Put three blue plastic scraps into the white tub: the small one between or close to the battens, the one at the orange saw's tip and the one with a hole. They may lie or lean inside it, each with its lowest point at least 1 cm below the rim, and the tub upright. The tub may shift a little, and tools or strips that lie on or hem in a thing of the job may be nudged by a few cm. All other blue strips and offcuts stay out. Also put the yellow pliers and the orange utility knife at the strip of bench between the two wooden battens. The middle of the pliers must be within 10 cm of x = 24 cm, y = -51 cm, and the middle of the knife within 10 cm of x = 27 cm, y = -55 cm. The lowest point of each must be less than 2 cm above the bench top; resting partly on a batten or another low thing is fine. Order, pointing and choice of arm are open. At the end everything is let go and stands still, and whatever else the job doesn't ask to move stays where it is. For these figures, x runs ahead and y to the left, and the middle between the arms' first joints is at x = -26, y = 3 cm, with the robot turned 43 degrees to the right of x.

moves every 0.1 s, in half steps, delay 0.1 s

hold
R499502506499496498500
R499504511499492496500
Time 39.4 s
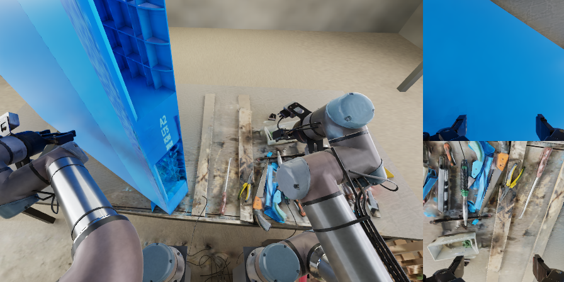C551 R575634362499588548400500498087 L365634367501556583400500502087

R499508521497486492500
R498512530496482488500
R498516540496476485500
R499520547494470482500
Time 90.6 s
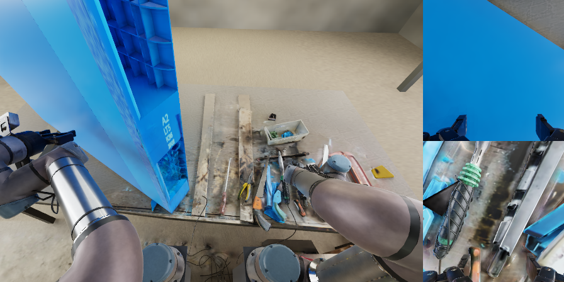C551 R629734343500600500596500526073 L365634367501556583400500502087

R465526387
R477516429
R486510460
R492506481
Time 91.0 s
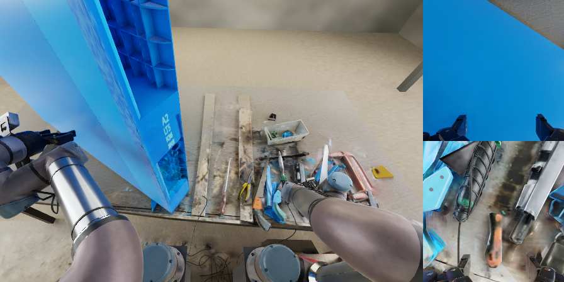C551 R625737330500600500596500526073 L365634367501556583400500502087

R497502492
R498502497
hold
hold
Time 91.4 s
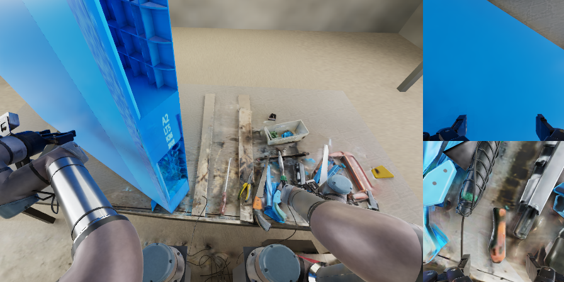C551 R624737329500600500596500527073 L365634367501556583400500502087

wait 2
R501508502500500500464
R500516503500500500464
R500516503500500500464
R500520500
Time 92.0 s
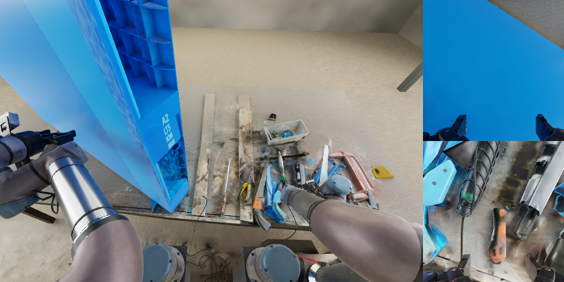C551 R624738329500600500596500527059 L365634367501556583400500502087

R500520500500500500479
R500522500500500500494
R500522500
R500522500
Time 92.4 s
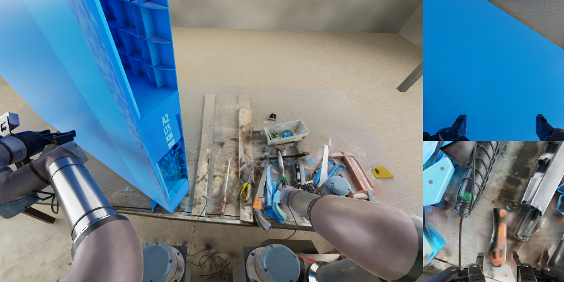C551 R624741329500600500596500527037 L365634367501556583400500502087

R500520500
R500518500
R500516500
R500514500
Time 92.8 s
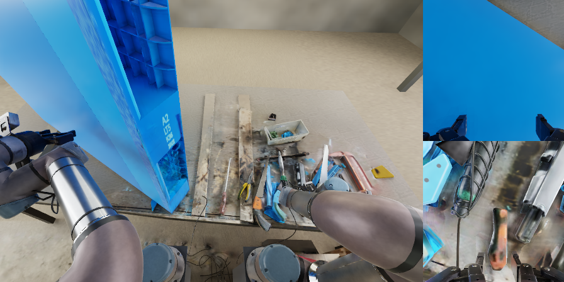C551 R625743329500600500596500527037 L365634367501556583400500502087

R499514498
R499512498
R499512498
R500510500
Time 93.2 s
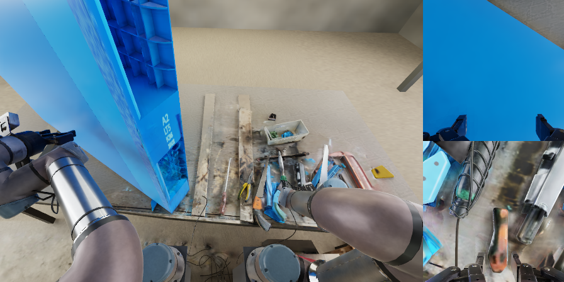C551 R624744329500600500596500527037 L365634367501556583400500502087

R500510500
R500510500
R500510500
R500510500
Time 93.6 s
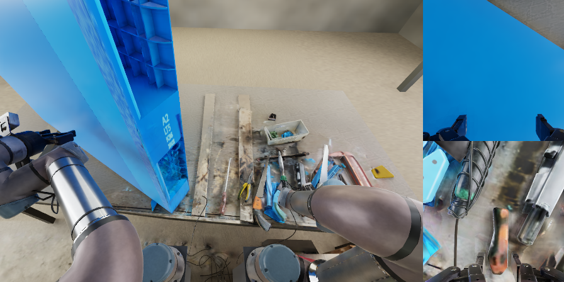C551 R624746329500600500596500527037 L365634367501556583400500502087

R500508500
R500508500
R500508500
R500508500
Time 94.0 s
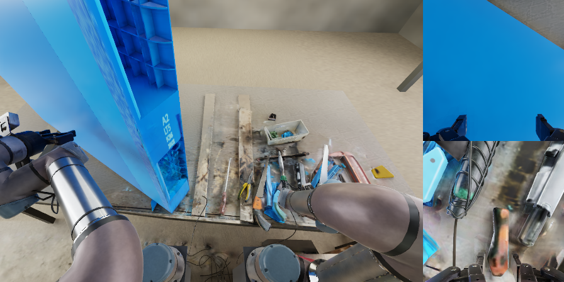C551 R625747329500600500596500527037 L365634367501556583400500502087

R499508498
R499506498
R499504498
hold
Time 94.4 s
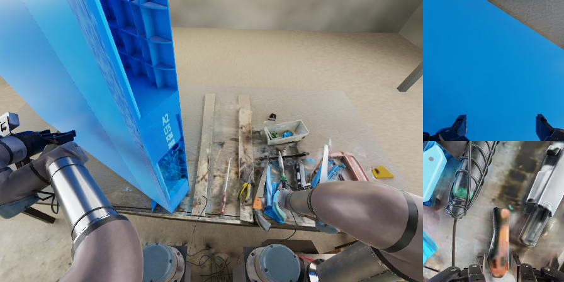C551 R624747329500600500596500527037 L365634367501556583400500502087

hold
hold
R500500500500500500463
R500500500500500500463
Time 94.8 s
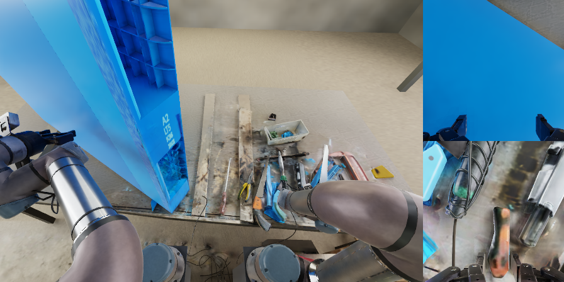C551 R624748329500600500596500527037 L365634367501556583400500502087

R500500500500500500463
hold
R500500500500500500473
R500500500500500500473
